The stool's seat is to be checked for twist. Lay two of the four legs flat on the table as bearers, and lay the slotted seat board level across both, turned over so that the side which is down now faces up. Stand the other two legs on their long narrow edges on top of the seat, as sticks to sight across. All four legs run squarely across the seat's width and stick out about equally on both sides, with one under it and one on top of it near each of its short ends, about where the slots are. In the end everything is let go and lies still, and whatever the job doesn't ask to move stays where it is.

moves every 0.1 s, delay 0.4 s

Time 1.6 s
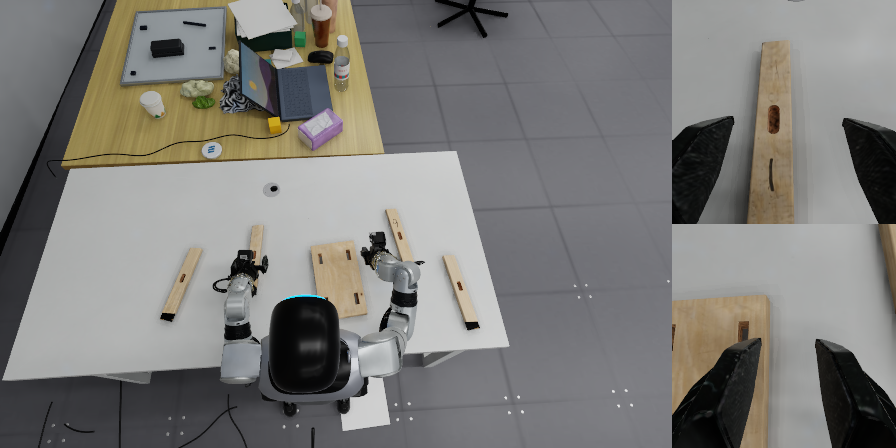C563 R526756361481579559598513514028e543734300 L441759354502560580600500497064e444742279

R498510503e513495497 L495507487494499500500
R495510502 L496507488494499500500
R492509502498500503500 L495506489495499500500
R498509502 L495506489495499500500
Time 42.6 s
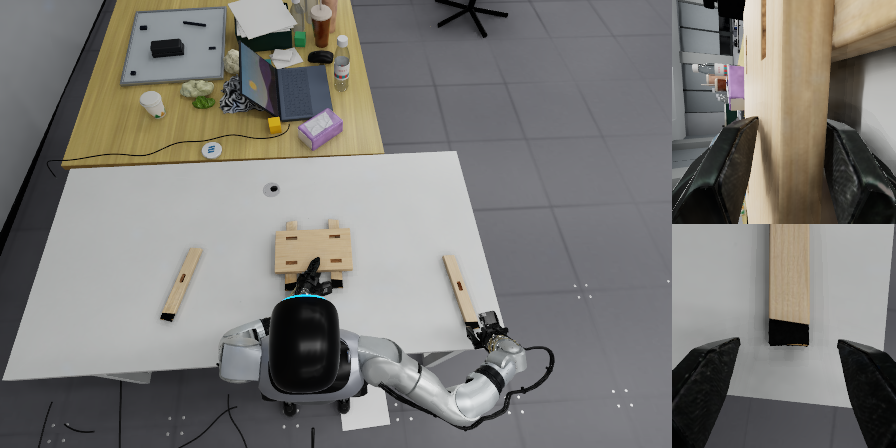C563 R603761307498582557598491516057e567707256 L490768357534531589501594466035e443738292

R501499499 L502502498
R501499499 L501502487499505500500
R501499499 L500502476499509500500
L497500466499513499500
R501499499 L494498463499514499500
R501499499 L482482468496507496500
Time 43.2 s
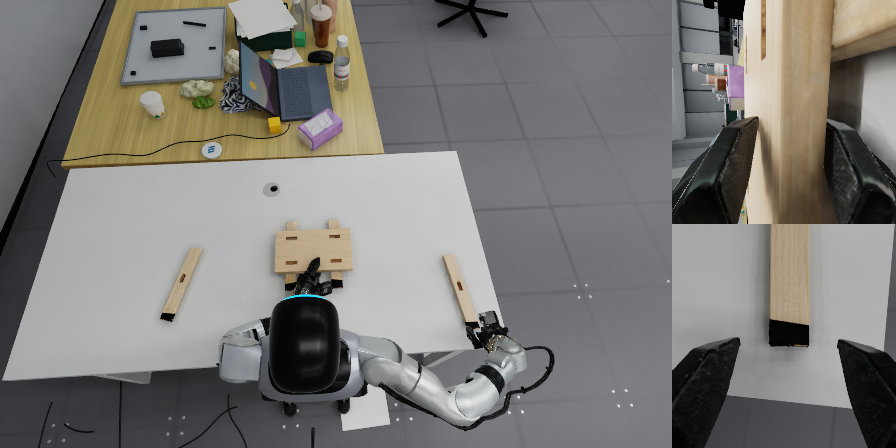C563 R602761307498582557598491516057e567707256 L490768355536531588501594466035e440738290

R501499499 L475466475493499493500
L469454481492492488505
L463455487492488486505
L461468490492487487507
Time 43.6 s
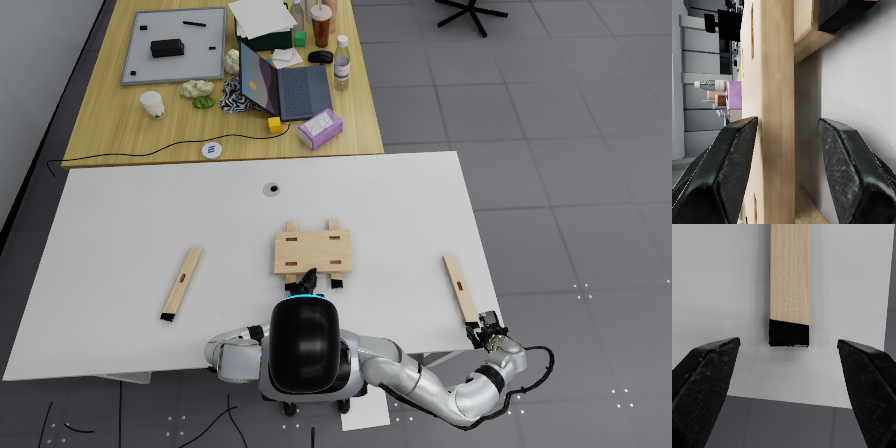C563 R603761307498582557598491516057e567707256 L486768345546533582497593464036e431735285

L462479492492487487505
L471488495494490490500
L470492495494490490505e489480478
L467494495494489489500e489476478
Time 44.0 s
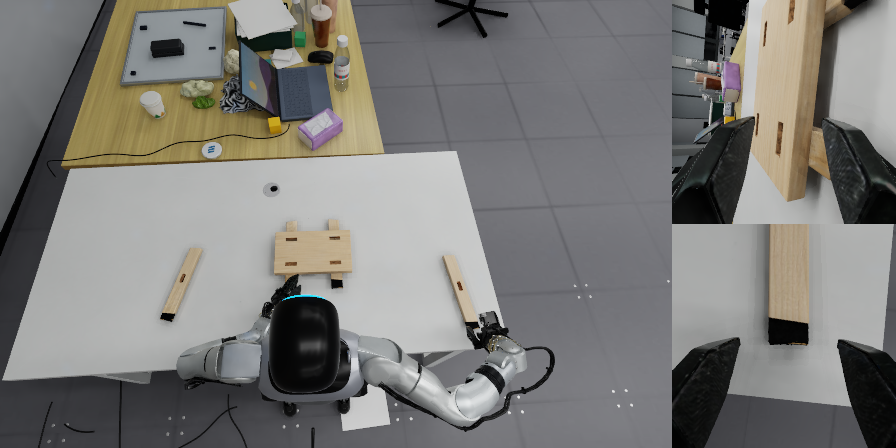C563 R603761306498582557598491516057e567707256 L471756337539538584516587453042e420726275

L469495496495490491500
L470493498495490491500
L466495495494489490500
L468497495494491492500
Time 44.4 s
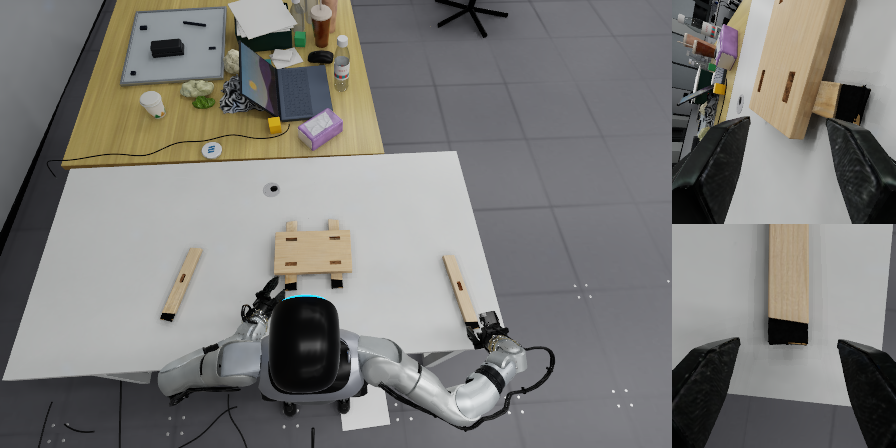C563 R603760306498582557598491516057e567707256 L460755333532542585530580449047e415718269

L467496497495490491507
L464496497494489490507
L466498496494490492505
L465496498495489491500
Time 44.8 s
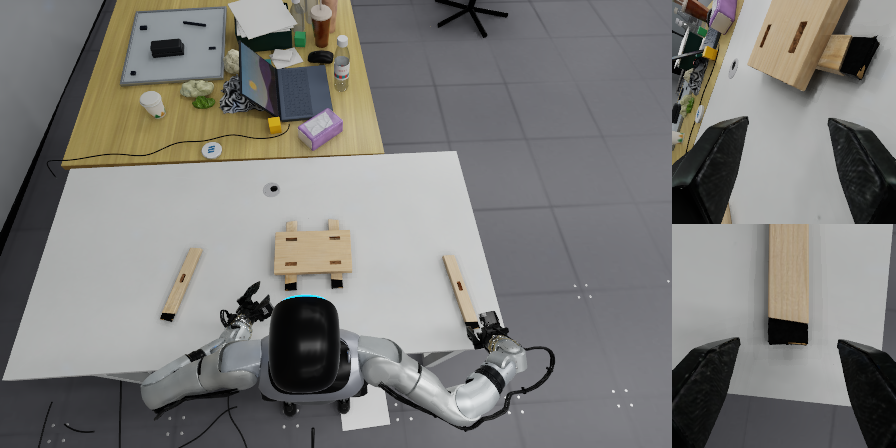C563 R603760306498582557598491516057e567707256 L449755330527546585544572447048e412708264

L462497497495488491500
L464498497495489492500
L463497500496489492505e501486499
L461498499495489492505e502489496
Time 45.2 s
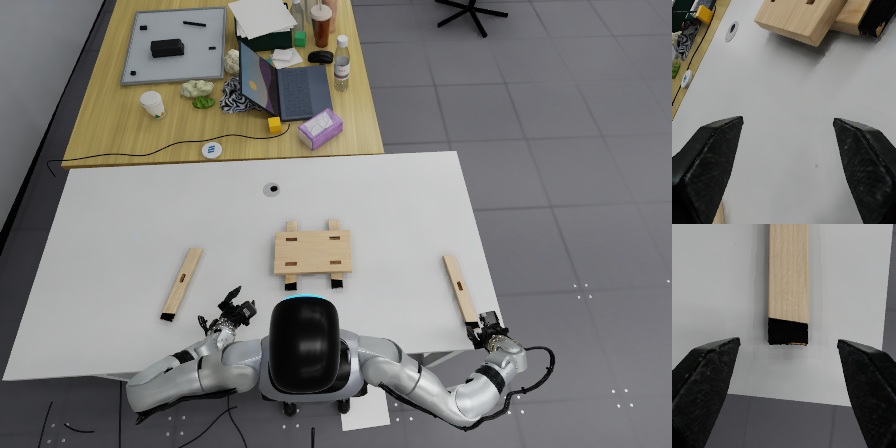C563 R603760307498582557598491516057e567707256 L438755327522550584558563448054e411698263

L461499497495489493500
L460499498496490493500
L458500497495490493500
L456502495494489493500
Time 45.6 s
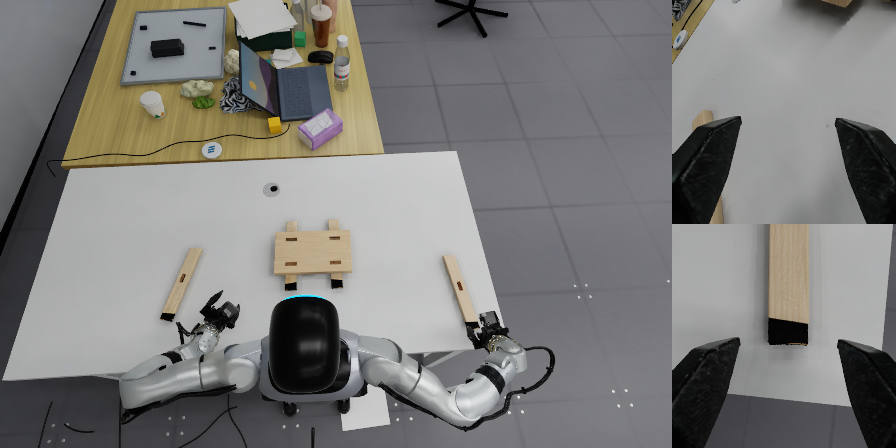C563 R603760307498582557598491516057e567707256 L424756322516557581572550451058e411691263

L456503493493488493500
L454503493493488493500
L454504491493488493500
L452505490493488493500
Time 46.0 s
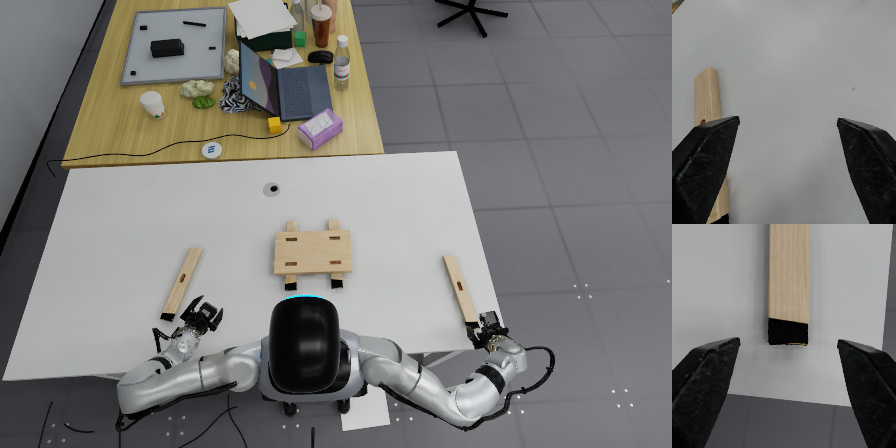C563 R603760307498582557598491516057e567707256 L412757320513561578581538456059e412691261

L452507487492488493500
L454507487491488494500
L466506488493491496500
L471504489494492497500
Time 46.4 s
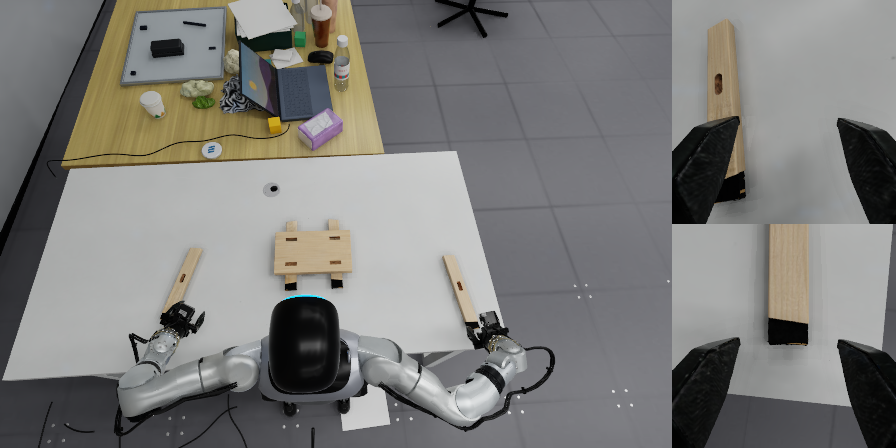C563 R603760307498582557598491516057e567707256 L401758318512564576589528463059e412692260

L473503490495493498500
L472502492495493498500
L475502492495493499500
L478502492496494499500
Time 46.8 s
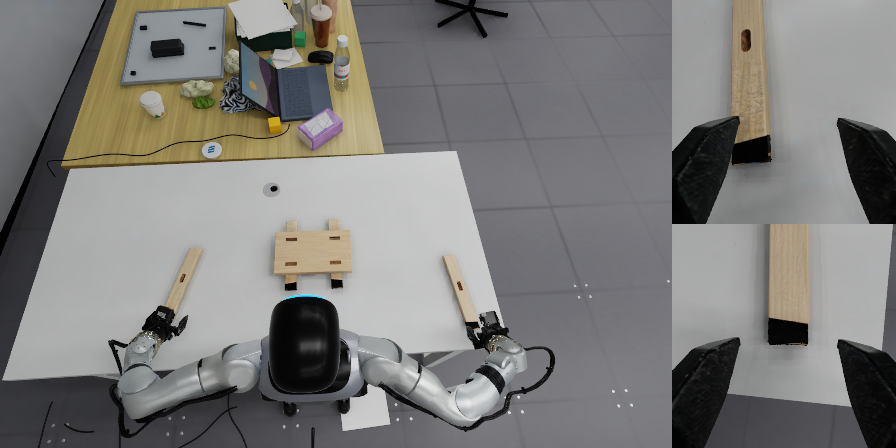C563 R603760307498582557598491516057e567707256 L390761314511568572594518469059e411697260

L482501493497495500500
L483499494497495500500
L483499493497496500500
L483499495498496500500
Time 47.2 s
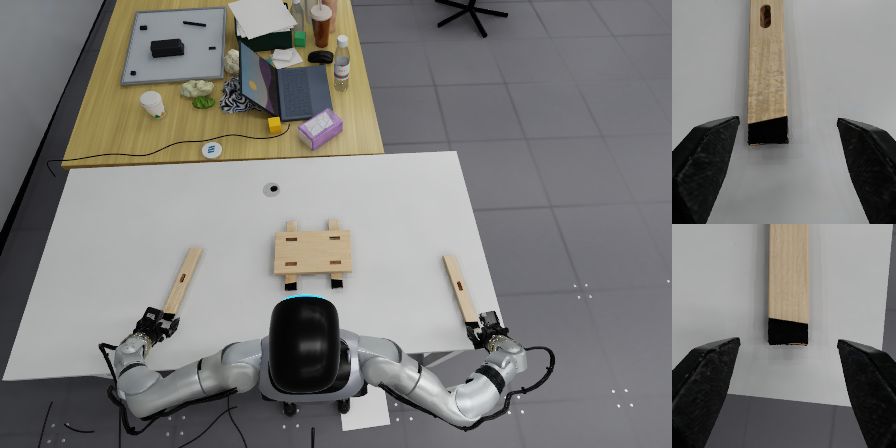C563 R603760307498582557598491516057e567707256 L385762313510571570596513474059e411700261

L483498495498496501500
L487499494497497502500
L490499495498498502500
L492498497
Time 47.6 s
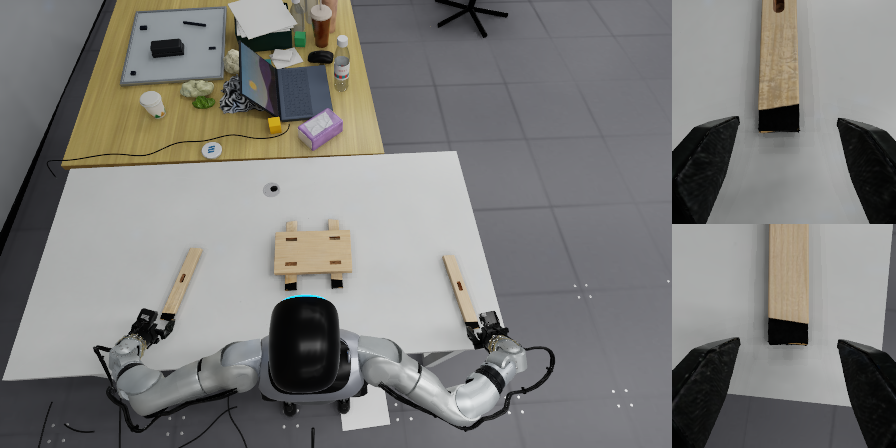C563 R603760307498582557598491516057e567707256 L381762312509572569597510477059e411702262

L492497497
L493497497499498502500
L493497497
L493497498
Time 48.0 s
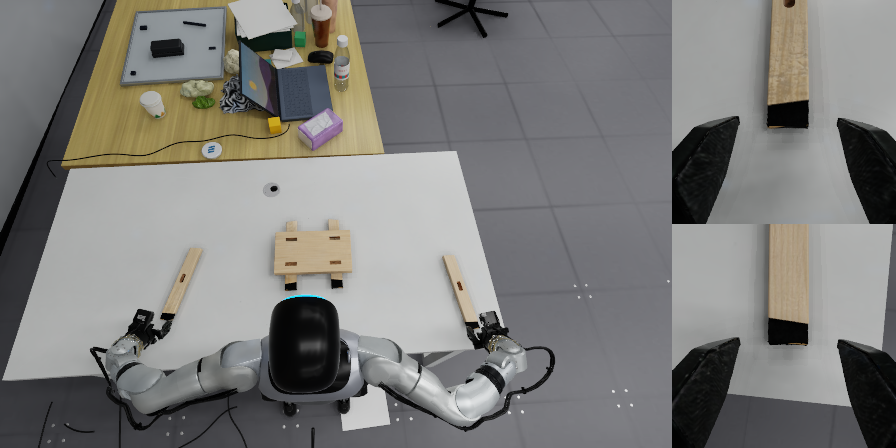C563 R603760307498582557598491516057e567707256 L380763311509572569597509478059e411703262

L492496499
L492496499499499503500
L492496498499499503500
L492496498
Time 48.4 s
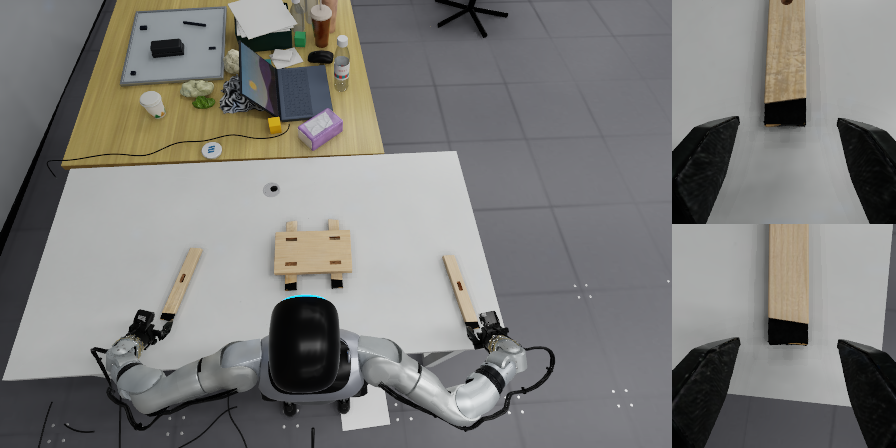C563 R603760307498582557598491516057e567708257 L381763311509573568597508478059e411704263

L492496499
L492496499
L492496498
L492496498
L492496498
L492496499
L492496499
L492496498
L492496498
L492496498
L492496499
L492496499
L492496498
L492496498
R500510506 L494505505
R499518511 L496511511
R499518508 L495511508499499503500
R499518504 L493512502497499503500
R499517504 L493510502497499503500
R499517505 L493510503497498503500
R499512503 L492506499497498503500
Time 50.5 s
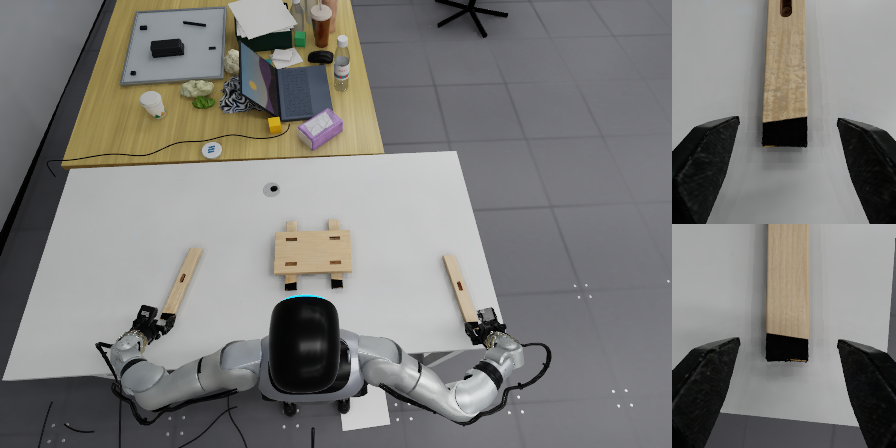C563 R602764311498581558598491517057e567710259 L382766316510571569597508478059e411707265

R499511501 L492505499498498502500
R499510502 L491504500499498502500
R499510504 L492504501
R499510504 L492503500499499503500
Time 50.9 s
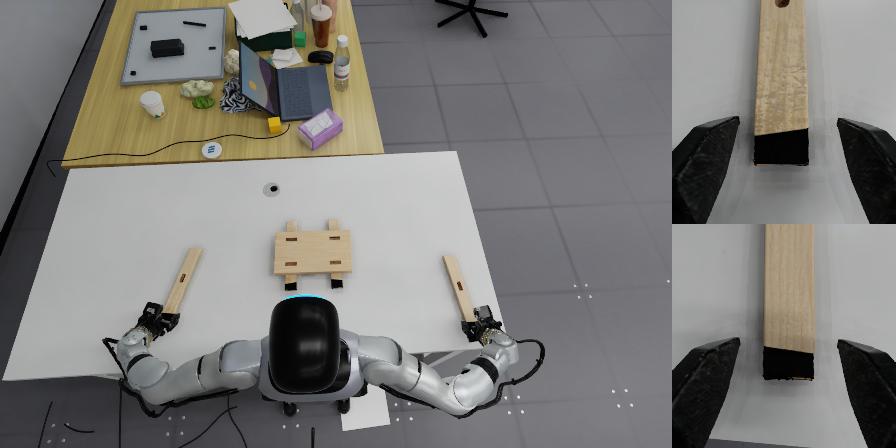C563 R602768312498582558598491516057e567712261 L382770318510572568597508477059e412710267

R499510503 L492503501498499503500
R499509502 L492502500499499503500
R499506501 L492500498499498502500
R498504500 L491499496499498502500
